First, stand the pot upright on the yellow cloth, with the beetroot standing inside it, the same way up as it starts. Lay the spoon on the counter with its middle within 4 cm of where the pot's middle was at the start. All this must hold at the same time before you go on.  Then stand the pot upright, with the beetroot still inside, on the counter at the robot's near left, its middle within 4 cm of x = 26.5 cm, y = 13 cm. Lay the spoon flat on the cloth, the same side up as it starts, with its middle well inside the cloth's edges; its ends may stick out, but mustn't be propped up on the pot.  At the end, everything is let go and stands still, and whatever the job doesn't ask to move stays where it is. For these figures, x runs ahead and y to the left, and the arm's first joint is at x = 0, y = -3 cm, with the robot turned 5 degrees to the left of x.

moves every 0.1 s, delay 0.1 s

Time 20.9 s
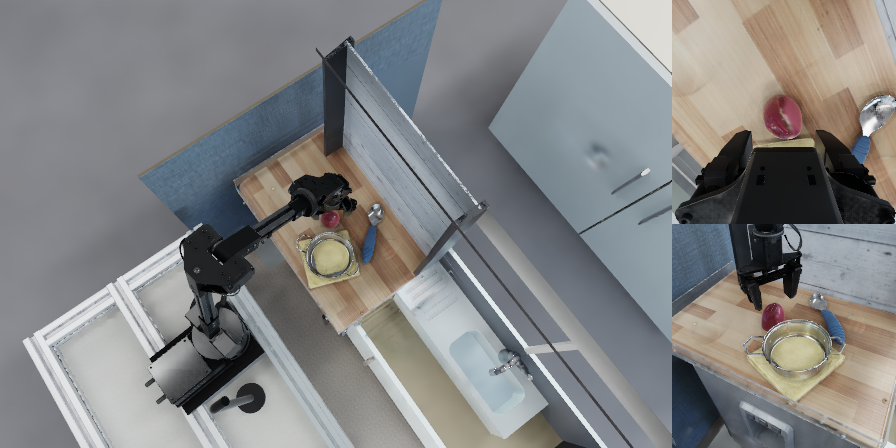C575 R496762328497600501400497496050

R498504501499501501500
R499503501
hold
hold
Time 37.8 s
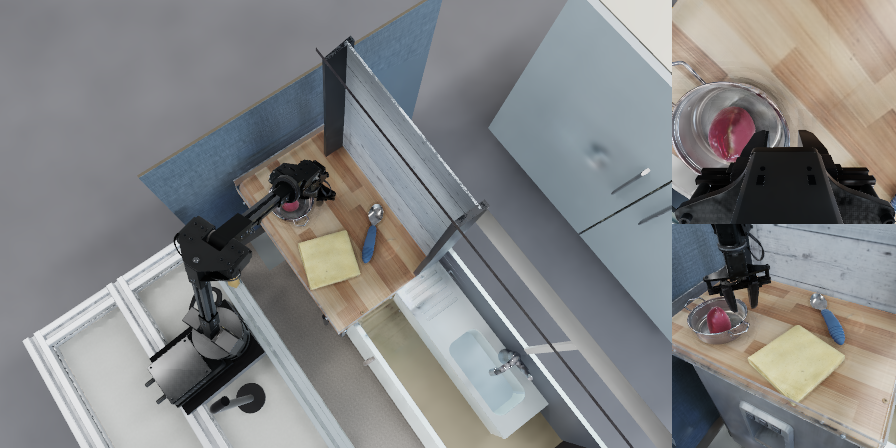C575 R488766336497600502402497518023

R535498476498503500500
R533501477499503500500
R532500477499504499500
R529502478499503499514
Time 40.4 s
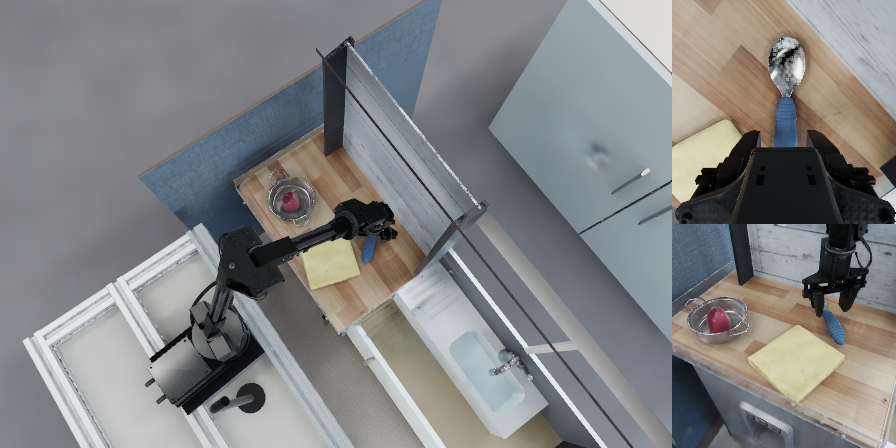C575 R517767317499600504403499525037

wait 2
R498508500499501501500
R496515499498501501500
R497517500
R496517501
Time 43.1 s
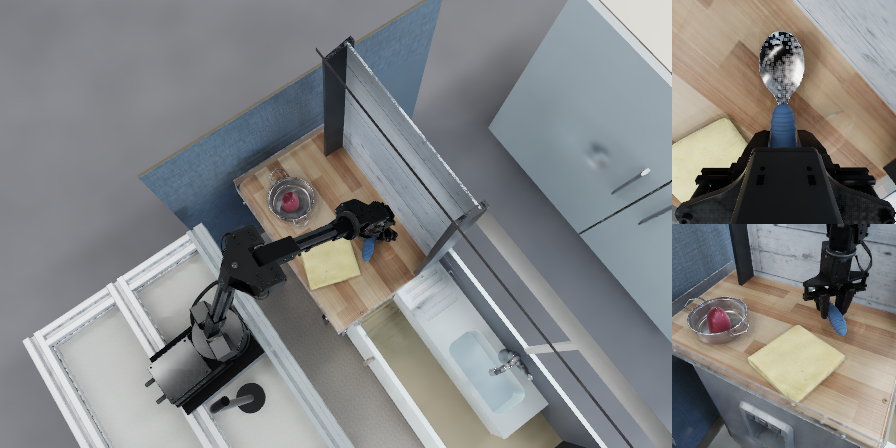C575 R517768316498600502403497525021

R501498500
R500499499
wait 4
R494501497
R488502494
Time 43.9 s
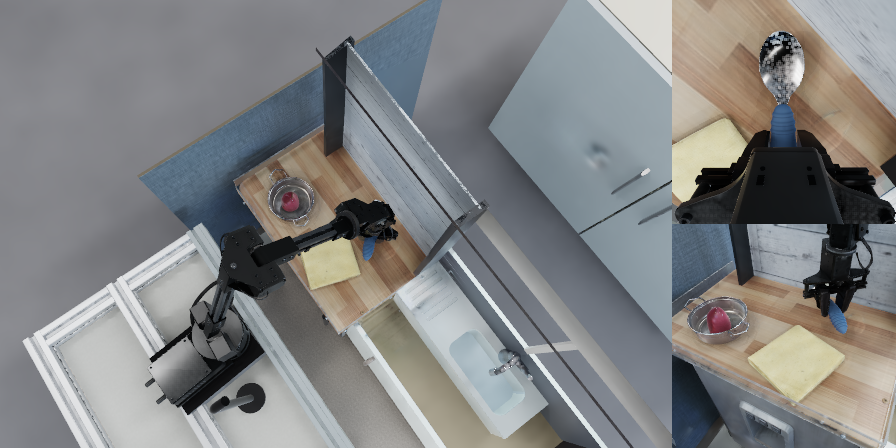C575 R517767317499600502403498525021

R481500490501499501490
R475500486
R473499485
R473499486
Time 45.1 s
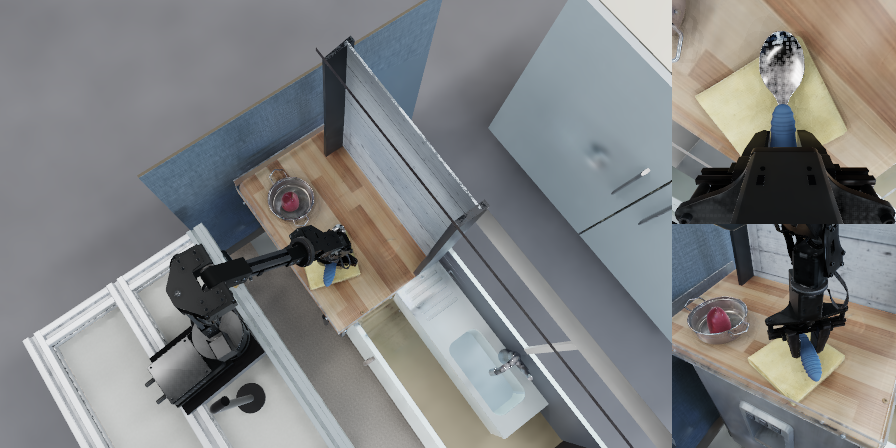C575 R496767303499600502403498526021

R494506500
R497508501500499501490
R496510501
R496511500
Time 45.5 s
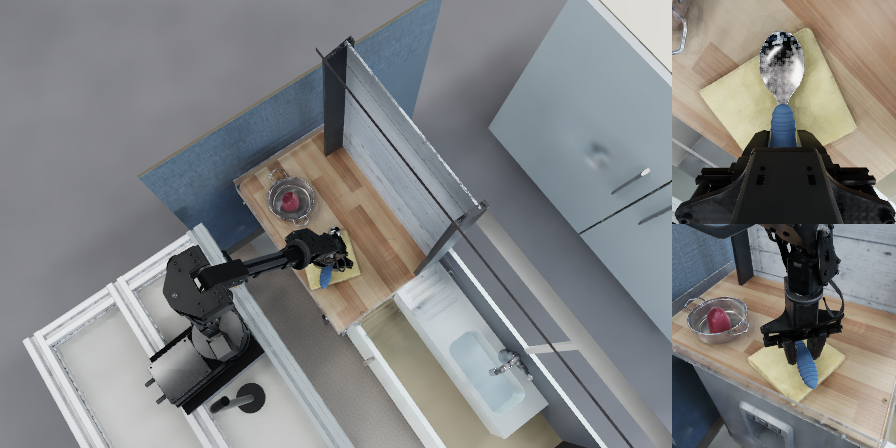C575 R495768302499600503403499526021

R496508500
R496508500
R496509501
R496508501
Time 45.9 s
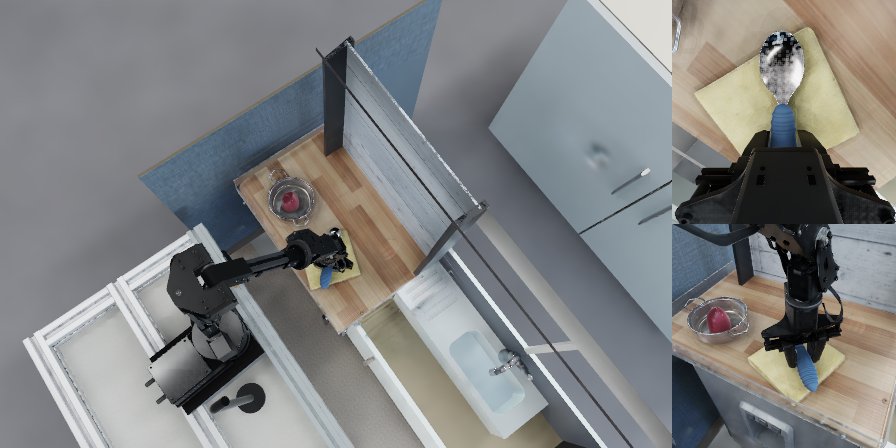C575 R495770302500600503403499525021

R495506500
R497503501500500501514
R497503501500500502514
R496503501500500502511
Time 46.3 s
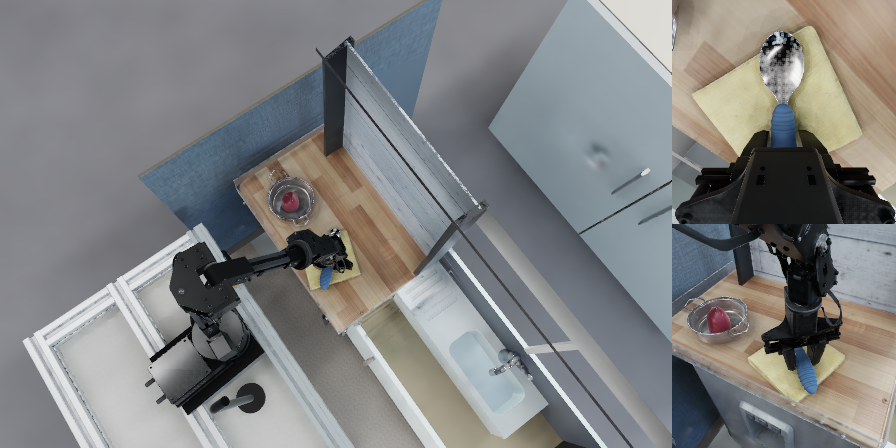C575 R495771302499600502403499526027

R497503501
R498502501
R498502500
hold
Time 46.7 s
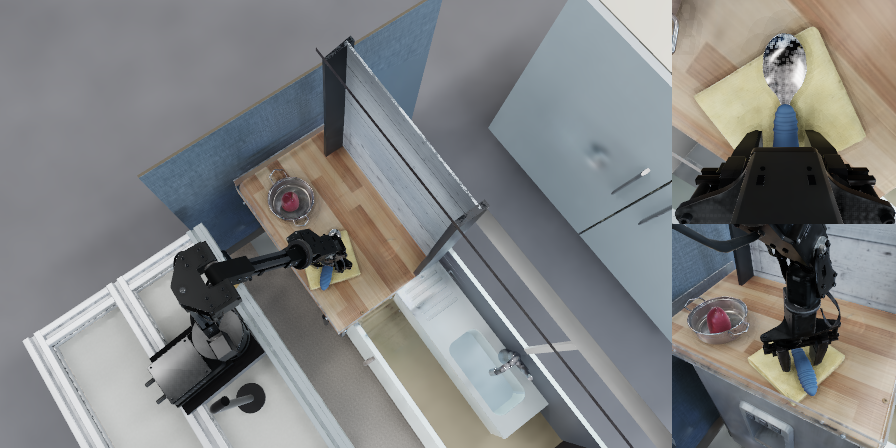C575 R494772303498600503403498526034

hold
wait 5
R503491500500500499500
R506483501500501498500
R505474501501501498517
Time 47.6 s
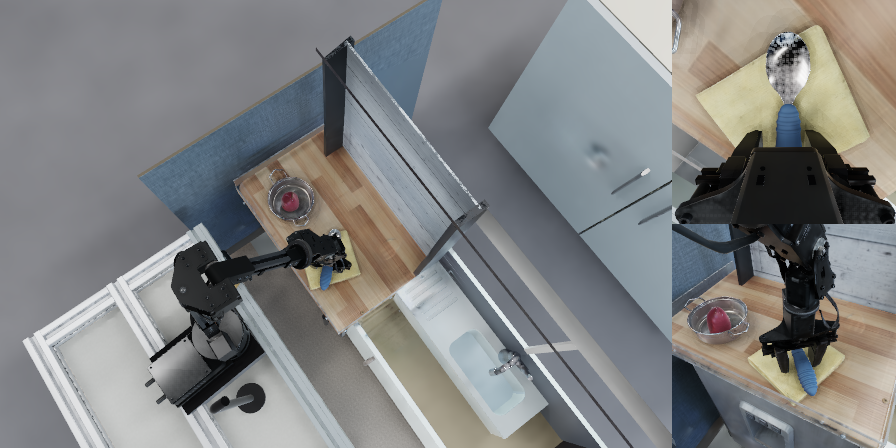C575 R493772302497600502403496525034

R504468499501501498517
R505464500501501498509
R505464499
R506472498500501497500
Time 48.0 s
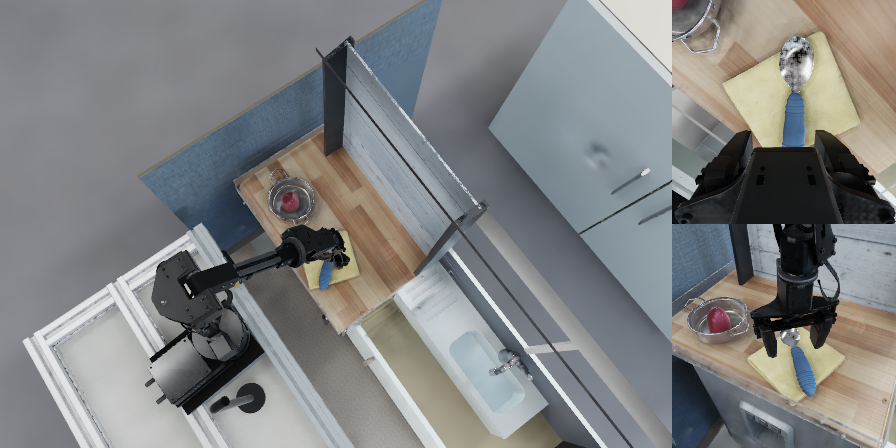C575 R493761303495600502403494524050

R506479498500501497500
R504489497
R504493497
R504495497
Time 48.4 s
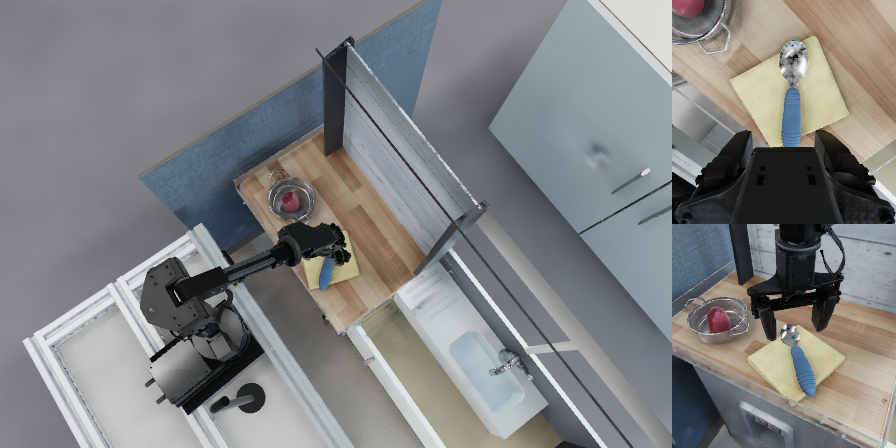C575 R493755303496600503403495523050

R504496497
R504496497
R504496497
R503497498
R502499499
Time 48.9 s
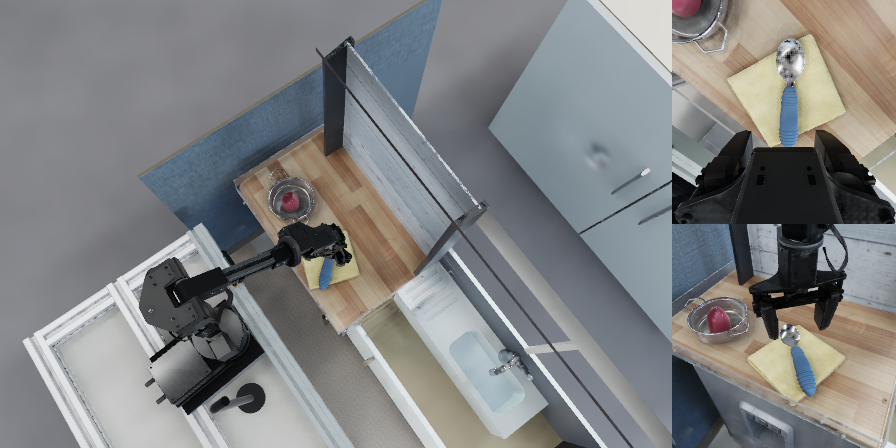C575 R494755303497600502403496524050

R501499499
R500499499
hold
hold
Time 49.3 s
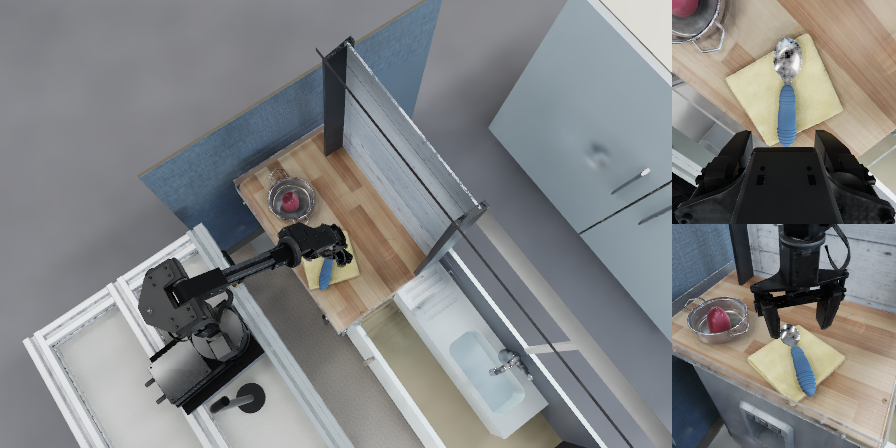C575 R494754303497600502403497525050

hold
hold
hold
hold
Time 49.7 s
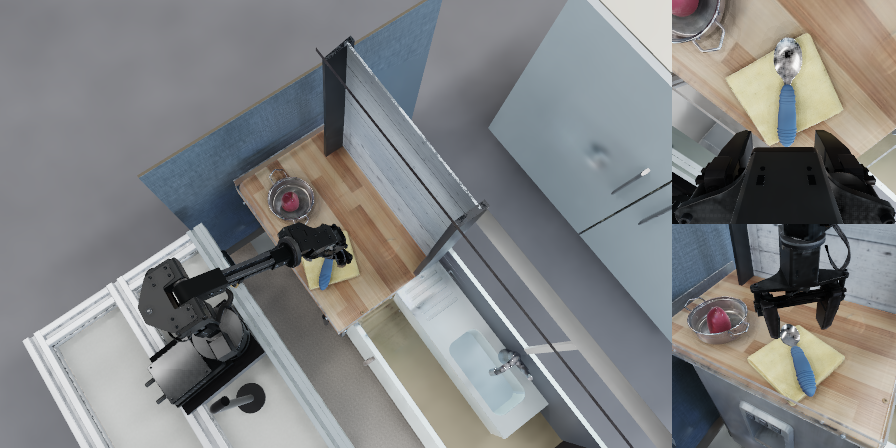C575 R494754302497600502403497525050

hold
hold
hold
hold
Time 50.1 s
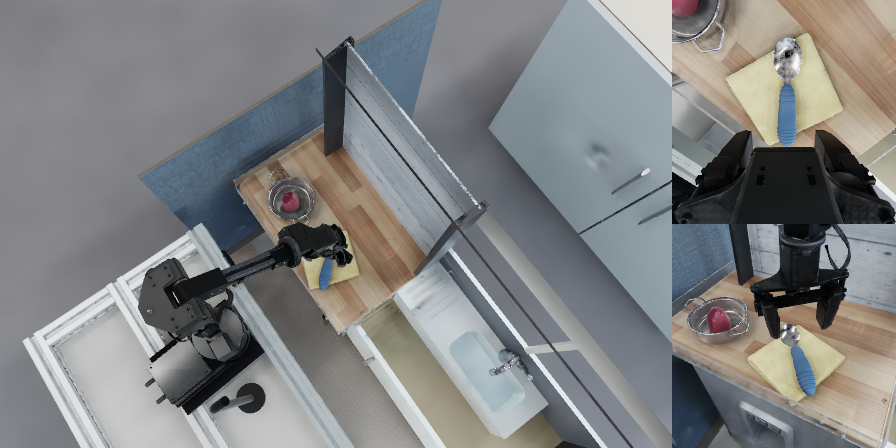C575 R494754302497600502403497525050

hold
hold
hold
hold
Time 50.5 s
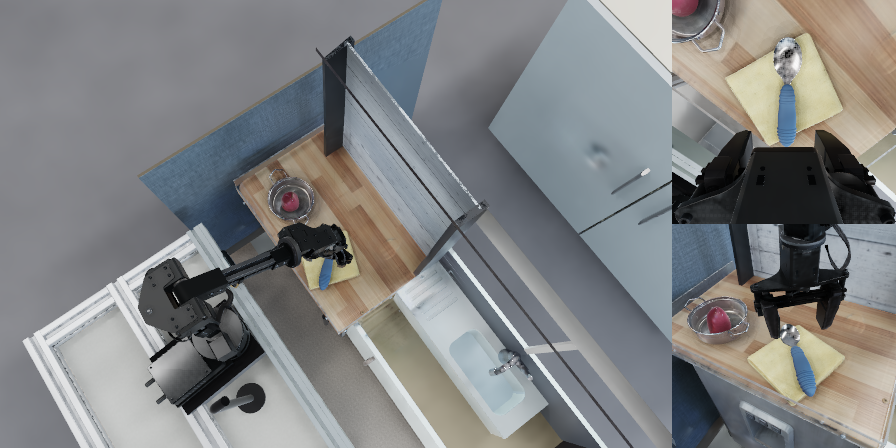C575 R494754302497600502403497525050

done
